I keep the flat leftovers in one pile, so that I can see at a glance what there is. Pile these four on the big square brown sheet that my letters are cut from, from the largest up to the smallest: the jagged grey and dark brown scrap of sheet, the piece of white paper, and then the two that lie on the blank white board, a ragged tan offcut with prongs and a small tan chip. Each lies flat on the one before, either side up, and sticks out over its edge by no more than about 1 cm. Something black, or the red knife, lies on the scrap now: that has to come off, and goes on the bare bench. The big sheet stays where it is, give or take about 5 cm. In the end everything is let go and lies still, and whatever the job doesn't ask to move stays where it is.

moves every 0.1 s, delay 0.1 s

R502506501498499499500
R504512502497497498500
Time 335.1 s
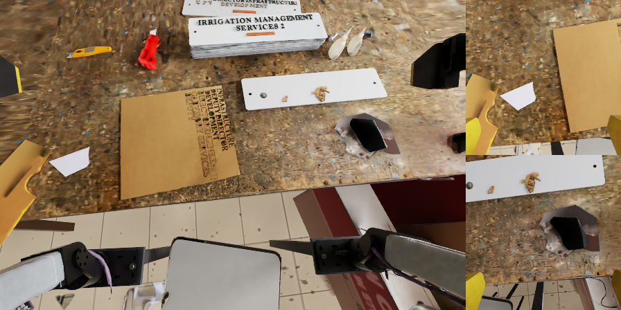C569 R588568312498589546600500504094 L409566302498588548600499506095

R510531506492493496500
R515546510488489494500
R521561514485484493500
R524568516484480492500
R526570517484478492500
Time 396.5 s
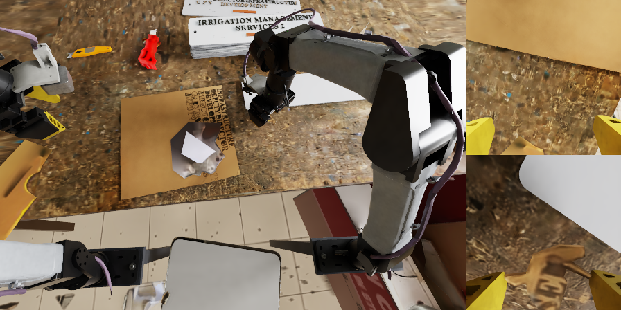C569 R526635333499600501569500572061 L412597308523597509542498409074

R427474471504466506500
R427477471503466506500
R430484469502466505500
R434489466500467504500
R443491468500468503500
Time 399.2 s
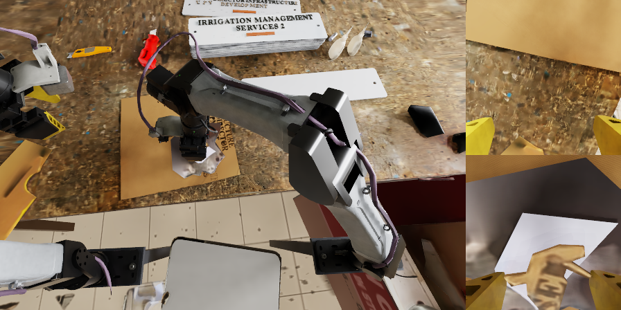C569 R478635310489599499497500600062 L412597308523597509542498409074

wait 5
R500503499
R500505498
R500510496
R500514495
R501514495
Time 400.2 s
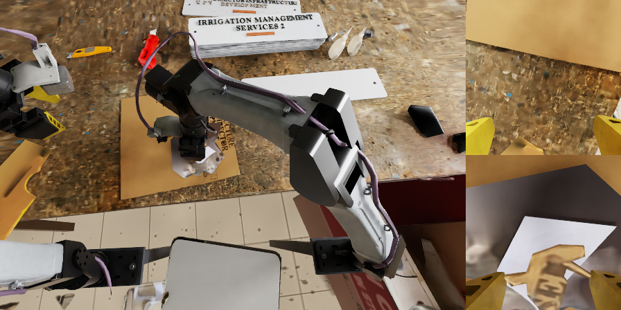C569 R477635309488599500497500600062 L412597308523597509542498409074

R501511497
R502508499
R503507499
R503506499499501499514
R503506499499501498514
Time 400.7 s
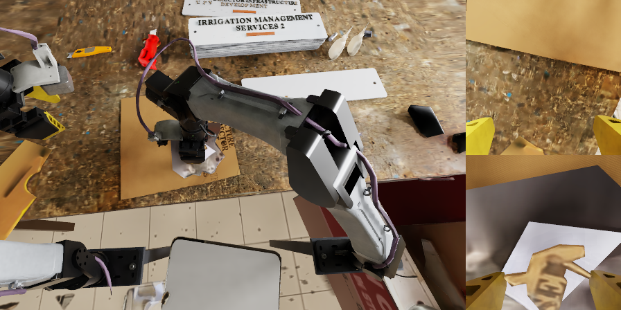C569 R477637309488599500496500600064 L412597308523597509542498409074

R504505499499501498508
R504505499
R503505499
R503505499
R502497500500501500500
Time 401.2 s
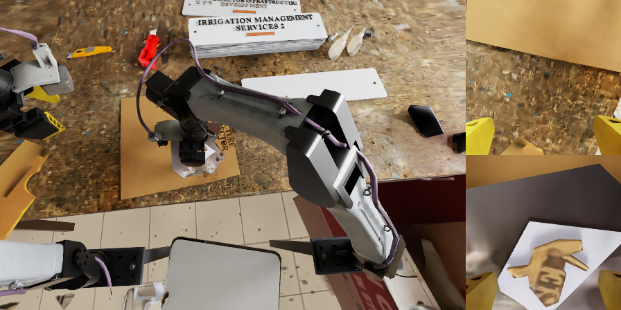C569 R477638308488599500496500600075 L412597308523597509542498409074

R502490500
R503473503502501503500
R505457505503501505500
R515454511502511504500
R524459516501521502500
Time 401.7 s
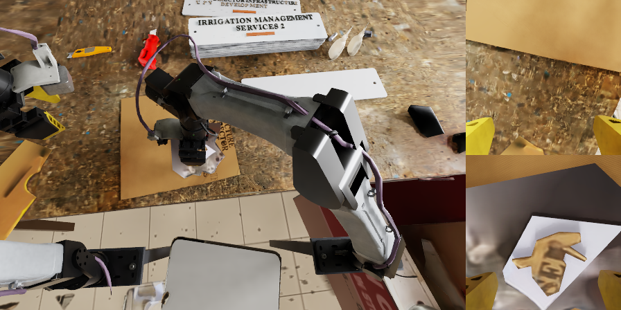C569 R477633308487599501497499600075 L412597308523597509542498409074

R544476528498537499495
R561491536496548496495
R573499541495556495494
R574498545497560495494
R572494545499561496494
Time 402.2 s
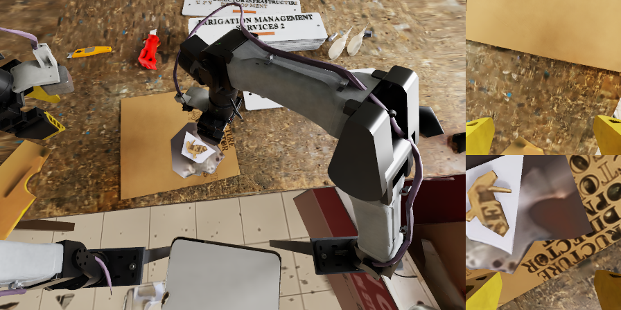C569 R496626320490599503545502589067 L412597308523597509542498409074

R569492545501561497494
R570492543502561498494
R572494542502561498494
R568494539503558498494
R563494537504555498494
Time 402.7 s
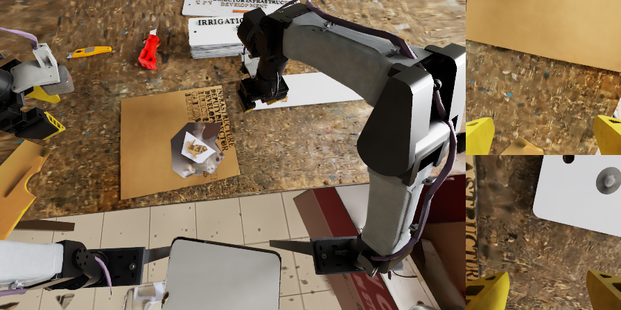C569 R523626338497600507595501532056 L412597308523597509542498409074

R551494531504546498494
R542494528504539498494
R529497521503528498494
R522503514501520498494
R514508507499512497494
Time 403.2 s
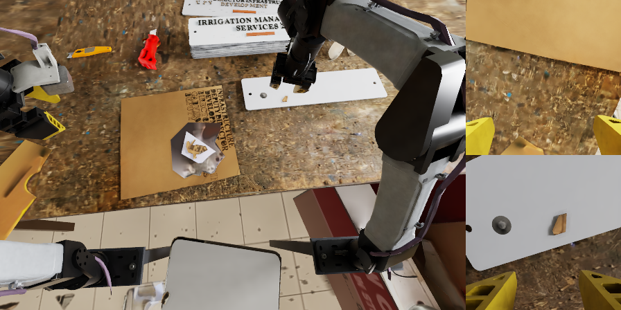C569 R540622350501599513598502480045 L412597308523597509542498409074

R509509504498507496494
R507509504498504496494
R506508504499502496500
R506507504499502496500
R506507503499501496500
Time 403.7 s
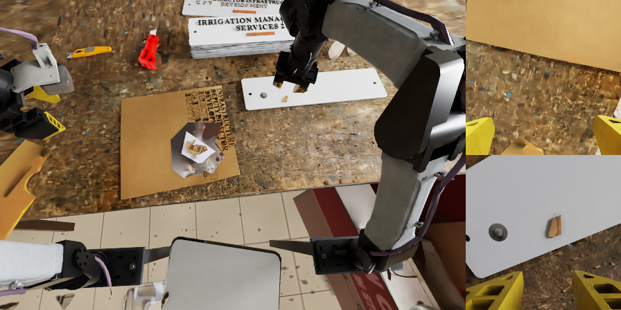C569 R541622350502599512596502473036 L412597308523597509542498409074

R505506503499501497500
R505504501
R503501501
R502499501
hold
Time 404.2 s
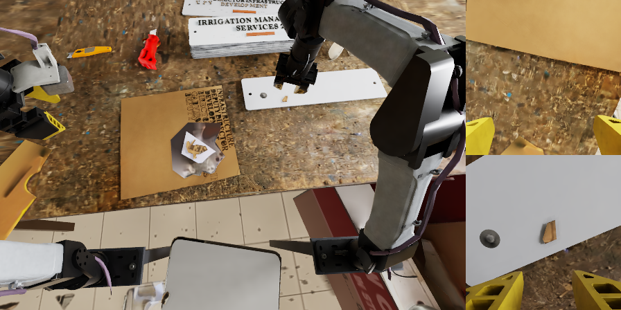C569 R542624351505599511596499472036 L412597308523597509542498409074

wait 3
R500504500
R500507501
R501517502
R502527502
R502526501
R501526502
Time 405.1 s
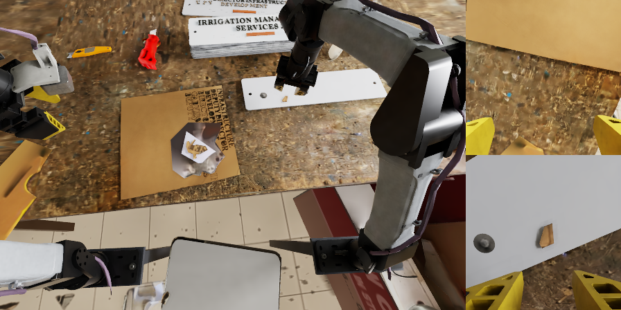C569 R543627351505599511596498471036 L412597308523597509542498409074

R500522504500499500500
R499522504
R500518503
R500517501
R501514501
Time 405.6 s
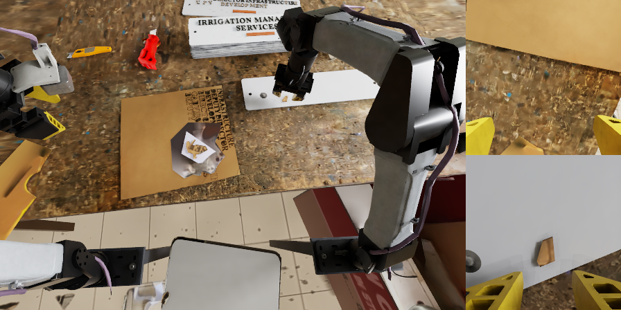C569 R543634352506599510596497471036 L412597308523597509542498409074

R500515501
R500514500
R500514499
R500514499
R500514499
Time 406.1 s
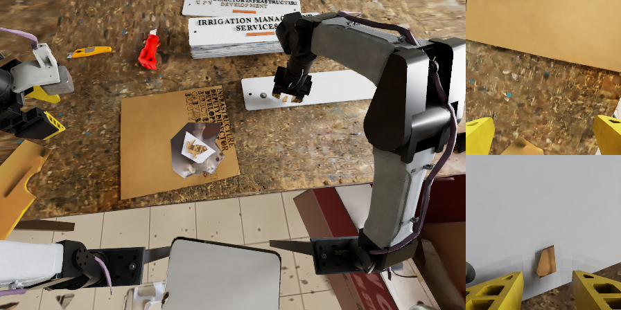C569 R544637352506599510596498471036 L412597308523597509542498409074

R500514499
R500511498
R500509498
R500507498499498500495
R500507498499498500495
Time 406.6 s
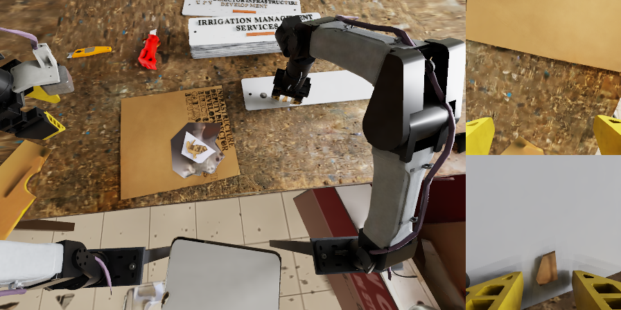C569 R544639352506599510596498471035 L412597308523597509542498409074

R500507498499498500494
R500507498499498500494
R500506498499498500494
R501505498499499500494
R501505497499499500494
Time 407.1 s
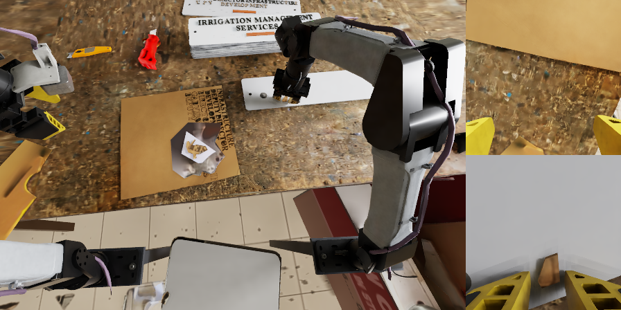C569 R543639353505599511596498472024 L412597308523597509542498409074

R502505497498500499494
R503505496498500499494
R503505496498500499494
R503505496498500499494
R502505496498500499495
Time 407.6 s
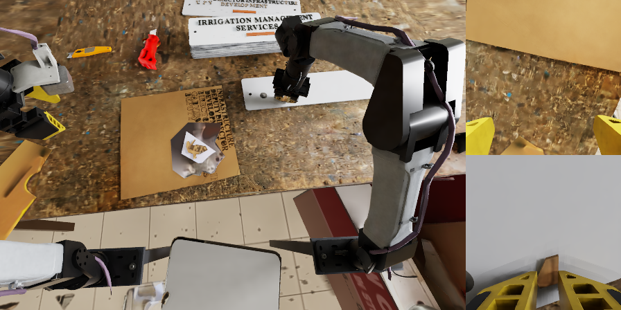C569 R543639353504599511596499472014 L412597308523597509542498409074

R502505496498500499495
R503505496498500499495
R503505496498500499507
R502505496
R502505496
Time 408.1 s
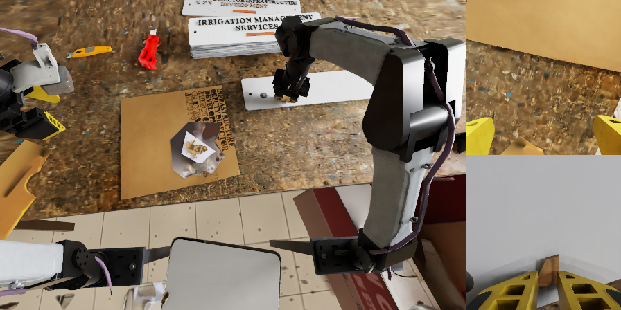C569 R543639353504599511596499472014 L412597308523597509542498409074

R503505496
R503505496
R502505496
R502505495
R502505495
R503500496
R503494496
R500481494
R497468494
R485464488499492499500
R473463485500483500500
R455470473499471501500
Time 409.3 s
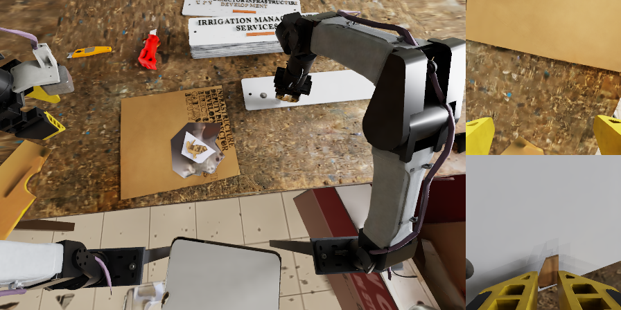C569 R543637351506600508597497475014 L412597308523597509542498409074

R440471465500462502500
R430471460501456503500
R427473456501453504500
R428476457501453505500
R429478457500453505500
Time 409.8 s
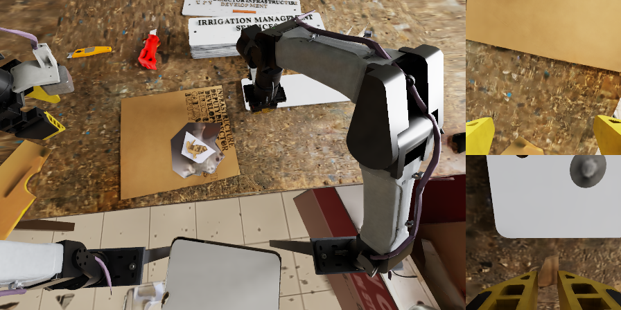C569 R521635336504600506597495524014 L412597308523597509542498409074

R430478457501453506500
R428477458501452507500
R429479460501453507500
R430482461501454507500
R441492464500457505500
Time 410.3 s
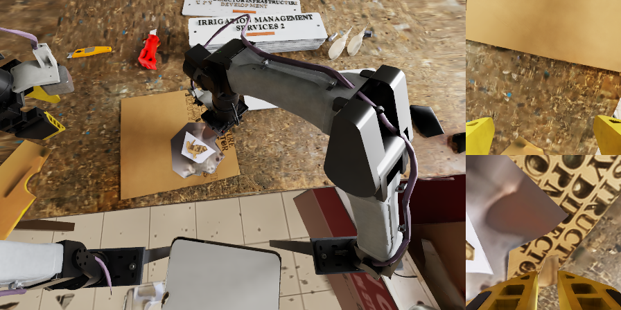C569 R494631320496600507566497575014 L412597308523597509542498409074

R451498466499460503500
R464503474499471503500
R471505480499481503500
R481504487499490503500
R485502492499495504500
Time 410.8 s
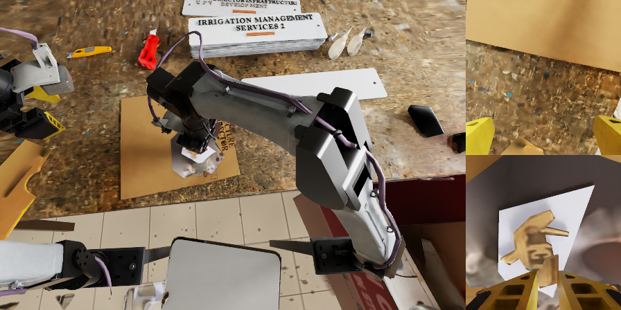C569 R480635309494600504532498595014 L412597308523597509542498409074

R487497495499497505500
R488494496500498505500
R490494495499498504500
R491494494499498504500
R491494494498498503500
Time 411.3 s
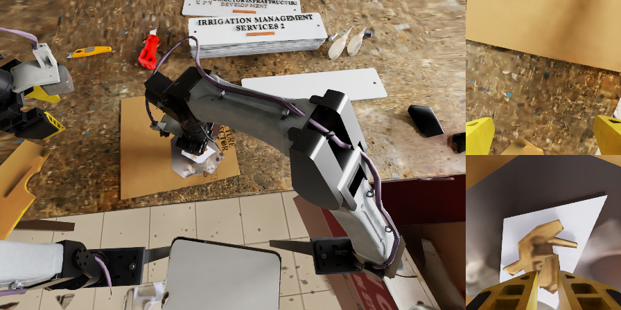C569 R479637309493600505530498595014 L412597308523597509542498409074

R492494494498498503500
R492493495499499503500
R493494497500499503500
R494494499
R497494501
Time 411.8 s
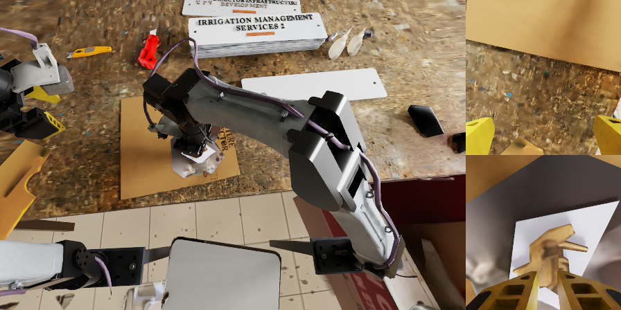C569 R477636307491600503528500596014 L412597308523597509542498409074

R498495502
R500496502
R500497501
R500497501
R500497501
R500497501
R500497501
R500497501
R500497501
R500497501
R500497501
R500497501
R501497501
R500497501
R500498501
R500498500
hold
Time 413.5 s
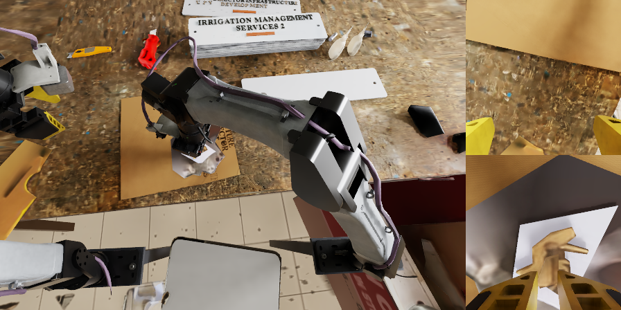C569 R477636307490599503528500596014 L412597308523597509542498409074

hold
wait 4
R501503501
R501506502
R501508502
R501510501
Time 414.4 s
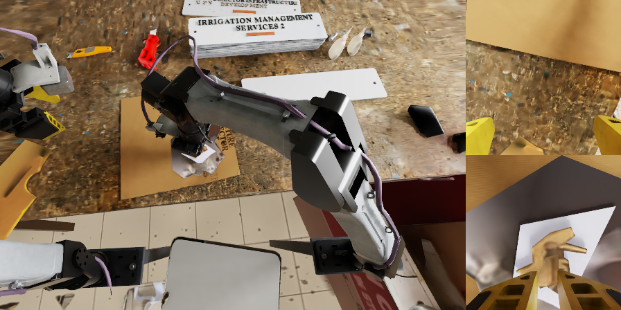C569 R476635307489599503528500596014 L412597308523597509542498409074

R501510500
R502510499
R502509499499500498514
R503509498499500498514
R503509498499500498509
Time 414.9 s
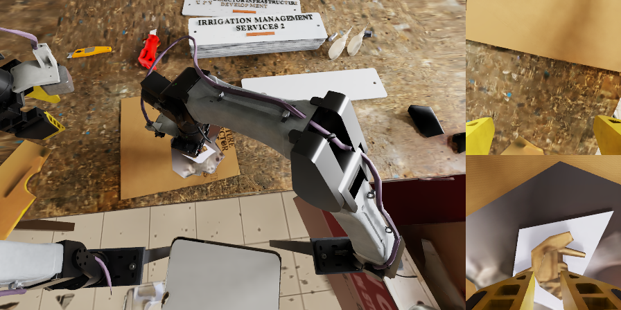C569 R476635308488599504528499596023 L412597308523597509542498409074

R503509499
R502507499
R501506499
R501500499
R501494499
R503476498
R504459497
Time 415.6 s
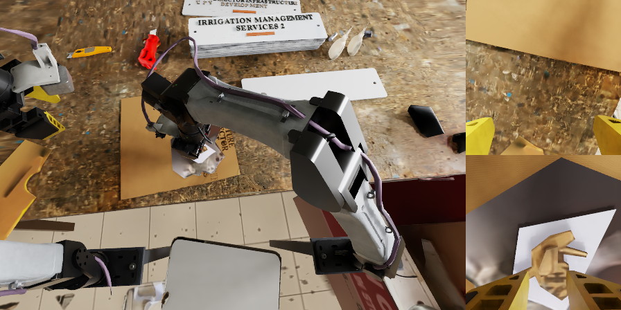C569 R476635308489599504528500596027 L412597308523597509542498409074

R512446492503500505525
R522438486506500511525
R530435480509500515536
R524431484513500520524
R514441491513500520526
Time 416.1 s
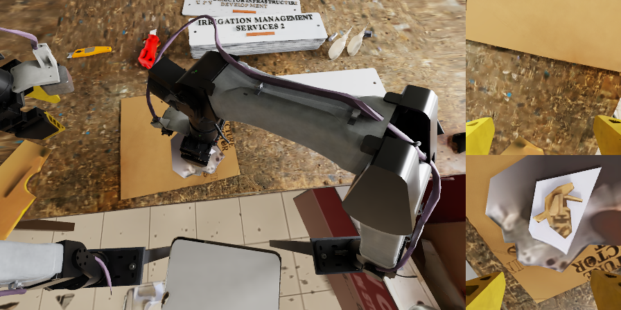C569 R486618301483598507528498596069 L412597308523597509542498409074

R509454495511500518515
R503471499508500513512
R502481500506500509505
R498487502504500507500
R497490503503500505500
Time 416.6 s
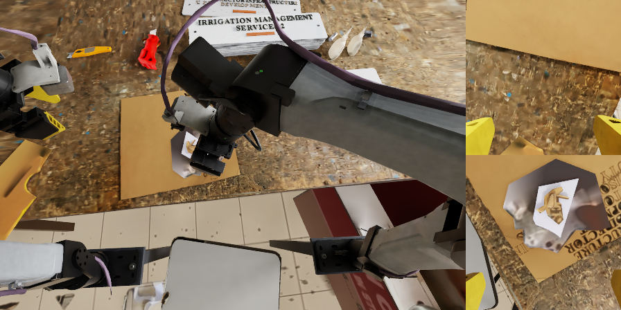C569 R491605298468593517529492595094 L412597308523597509542498409074

R496490503502500504500
R497490503502500504500
R497491503502500504500
R497491503502500504500
R498491502502500503500
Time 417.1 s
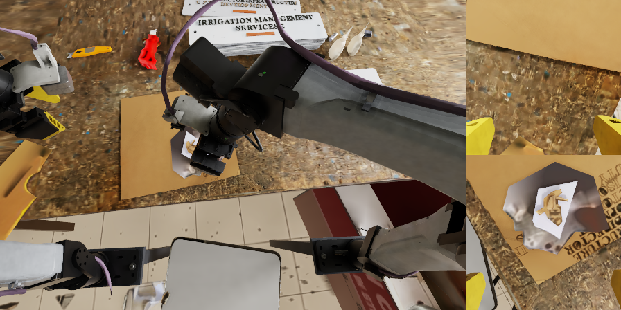C569 R491604298467592518529492595094 L412597308523597509542498409074

R499494501
R499497500
hold
hold
hold
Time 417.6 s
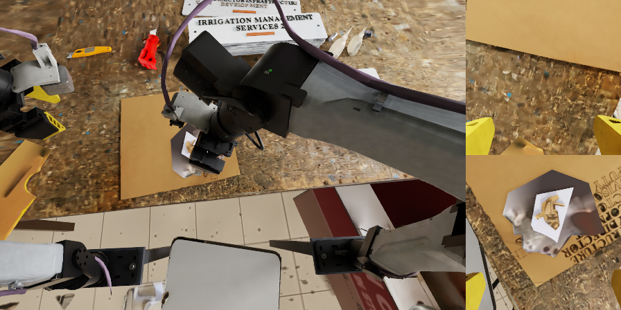C569 R490602299464591520530491595094 L412597308523597509542498409074

hold
hold
hold
hold
hold
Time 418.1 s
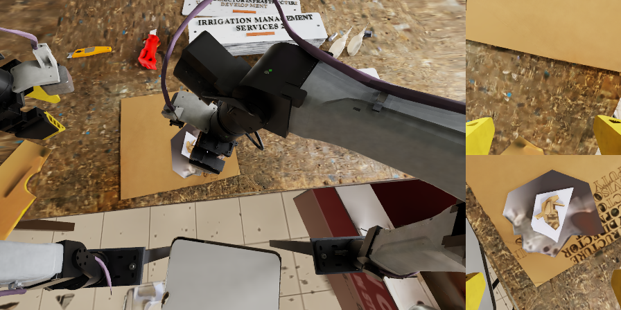C569 R490602299464591520530491595094 L412597308523597509542498409074

hold
hold
hold
hold
hold
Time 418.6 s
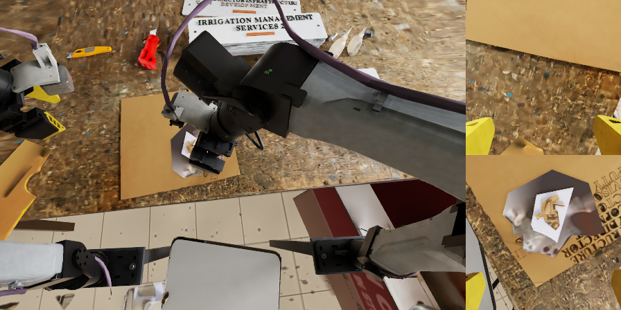C569 R490602299464591520530491595094 L412597308523597509542498409074

done
